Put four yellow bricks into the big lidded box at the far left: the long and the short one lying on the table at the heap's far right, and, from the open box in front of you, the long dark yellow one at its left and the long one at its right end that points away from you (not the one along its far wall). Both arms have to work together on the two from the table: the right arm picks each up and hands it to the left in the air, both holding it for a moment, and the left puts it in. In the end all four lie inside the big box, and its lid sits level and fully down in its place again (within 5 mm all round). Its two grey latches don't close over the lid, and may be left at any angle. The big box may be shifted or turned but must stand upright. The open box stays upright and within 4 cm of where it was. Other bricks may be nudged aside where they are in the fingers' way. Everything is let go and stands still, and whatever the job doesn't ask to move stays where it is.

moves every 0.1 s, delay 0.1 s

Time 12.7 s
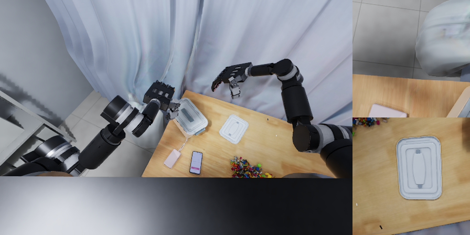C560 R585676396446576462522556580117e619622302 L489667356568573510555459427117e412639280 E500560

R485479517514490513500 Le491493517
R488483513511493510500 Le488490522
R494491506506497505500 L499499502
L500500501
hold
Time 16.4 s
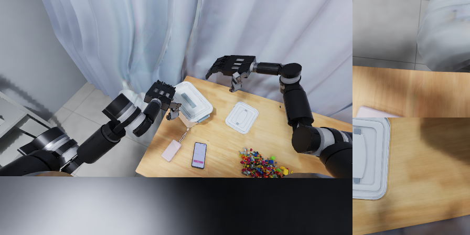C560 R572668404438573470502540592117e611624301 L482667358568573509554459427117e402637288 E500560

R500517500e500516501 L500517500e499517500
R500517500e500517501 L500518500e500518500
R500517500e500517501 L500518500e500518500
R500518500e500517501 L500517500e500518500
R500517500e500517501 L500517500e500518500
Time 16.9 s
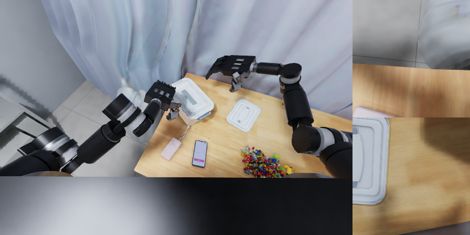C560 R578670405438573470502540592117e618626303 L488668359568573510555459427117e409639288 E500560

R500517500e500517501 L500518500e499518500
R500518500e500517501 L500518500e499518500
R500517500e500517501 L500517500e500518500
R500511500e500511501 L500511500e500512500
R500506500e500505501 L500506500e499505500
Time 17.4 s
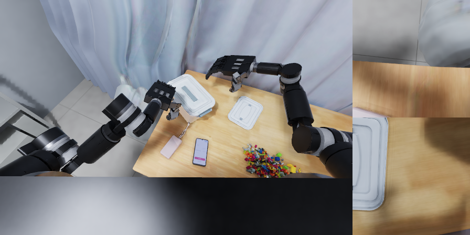C559 R576668405438573470501540592117e617624303 L487667358568573510555459427117e408637287 E500560

R500503500e500502501 L500503500e499503501
R500502500e500503501 L500502500e500504501
R500502500e500504501 L499502500e500505501
R500503500e500505501 L500503500e500505501
R500503500e500506501 L500503500e501506502
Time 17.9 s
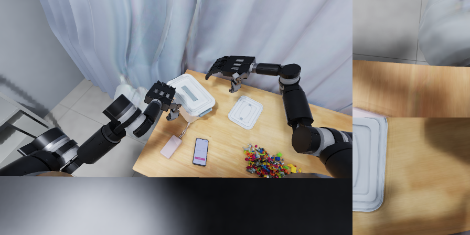C560 R576665402438573470502540592117e616620299 L486664356568573509554459427117e407633285 E500560

R500504500e500504501 L500503500e500505501
R500502500e500503501 L500502500e500503501
R500502500e500504501 L500503500e500504501
R500503500e500505501 L500503500e500505501
R500503500e500505501 L500503500e500506502
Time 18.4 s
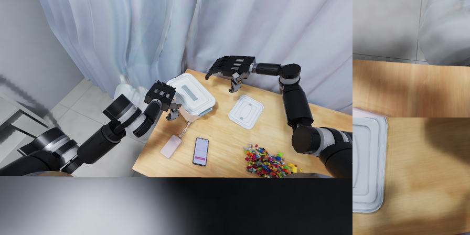C560 R576665402438573470502540592117e616620299 L486664356568573509554459427117e407633285 E500560

R500503500e500504501 L500503501e500505501
R500502500e500502501 L500502500e500503500
R501502500e500502501 Le500503501
Re500502501 Le500503501
Re500502502 Le500503501
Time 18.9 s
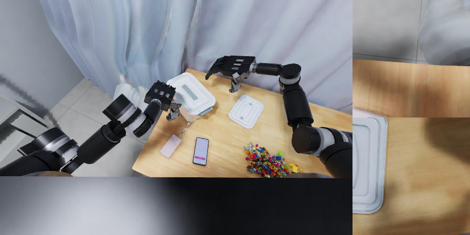C560 R575669402438573470502539592117e615625299 L485668356568573510555459427117e406637285 E500560

Re500502502 Le500503501
Re500502502 Le500503501
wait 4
R498510499 L502510502
R497519498 L505520503
R495521495 L507522504
R493520494 L508521505e501497506
R491513493 L509513505e503494508
R491505493 L508504507
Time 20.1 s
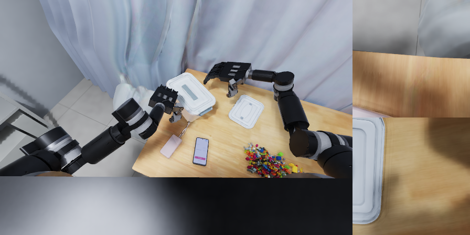C560 R573678400438573470502539592117e613627297 L489677358568573510555459427117e407637285 E500560

R493502495 L508501505
R494501496 L506500504
R496501498 L504500502
R499501499
hold
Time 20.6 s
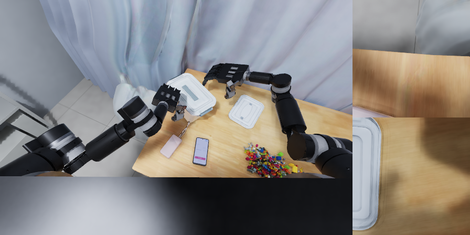C560 R570678398438573471502539592117e612629295 L491678360567573510555459427117e410635286 E500560

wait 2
R499499498499500500500 L501498500
R498498498 L501496500
R498494499 L502493500
R498491499 L502490500500500499500
R499486499 L501485500
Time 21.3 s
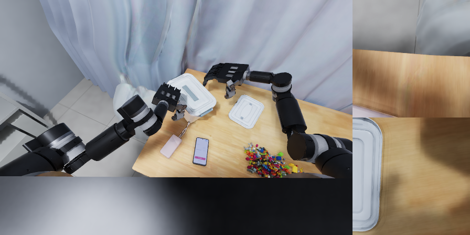C560 R570677398438573470502540592117e612629295 L492676360568573510555459427117e410635287 E500560

R500481500 L500481500
R500481501 L501481500
R500482501 L501482500e498490514
R500490500 L501490500e497493511
L500497502
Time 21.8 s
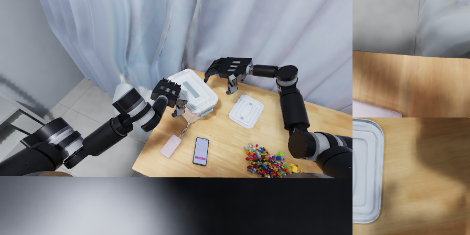C560 R570667398438573470502540592117e613628295 L492667360568573510555458427117e410632291 E500560

hold
hold
R496500489499501501500 L495500493500502499500
R492500479499503501500 L490500487500503499500
R488501469499504499500 L485500482499504500500
R485500461500505499500 L481500477499505500500e470506501
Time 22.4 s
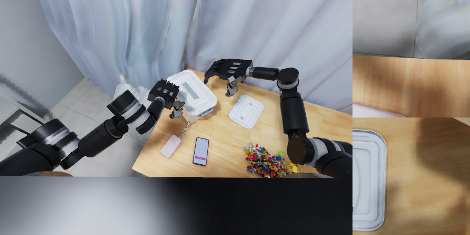C560 R568667391437572471505541591117e612632290 L489666356569572507552458425117e405633291 E500560

R484500460500505500500 L480500476500505499500e467504502
R484501459499505500500 L479499477500505500500
R484500459500504499500 L479500477499505500500
R484500459500504499500 L480500477500506499500
R484500459499505500500 L479500476500505499500
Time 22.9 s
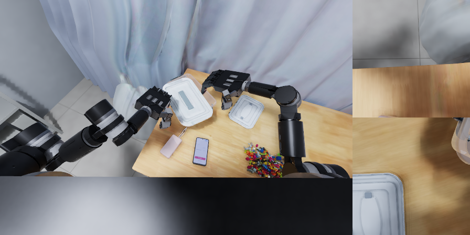C560 R559666369435572477515542590117e608644271 L478666343569572499543457421117e389636289 E500560

R483500459500505500500 L479501476499505500500e469498501
R483500460500505500500 L480501476499505500500e469495503
R484499459499505500500 L479499478500505500500
R484499459499505500500e491507465 L480499477500505500500
R483499460500505500500e491506464 L480500476500505500500
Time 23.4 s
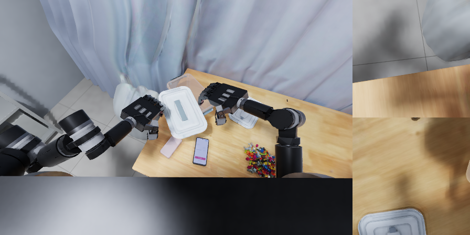C560 R551666347433572483524543587117e600650252 L467666329569572491535456417117e373637287 E500560

R487499467500504499500 L483501481500505499500
R489500473499503500500 L486500485499504499500
R494500486 L492500492
R498500497
hold
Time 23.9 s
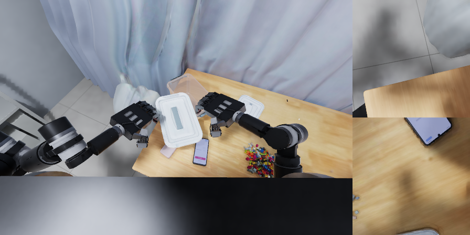C560 R545665334432573487530543585117e596651238 L460666321569571486529455415117e362636284 E500560

hold
B501498494
B501496488
B501494483
B501492480
B501491478
B501492482
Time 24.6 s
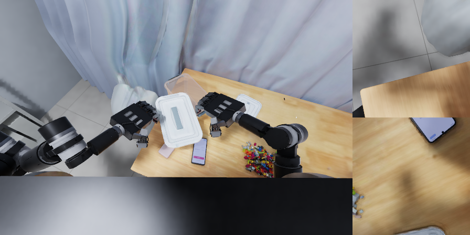C560 R546665334432573487530543585117e596651238 L460666322569571486529455415117e362636284 E500560

B501494487
B501496491
B502497495
hold
hold
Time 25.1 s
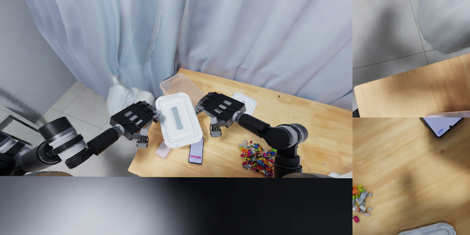C560 R543664332432573487529543585117e594650237 L457665319569571486529455416117e360635281 E500560

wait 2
B498494497
B496490494
B493486492
B491484491
B489483490
B488483490
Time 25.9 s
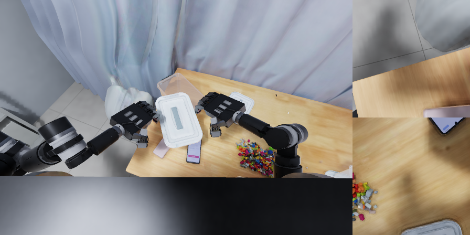C560 R549664332432573487530543585117e599650237 L463664320569571486529455415117e366635283 E500560

B487483489
B487483489
B487483489
B487483489
B487483489
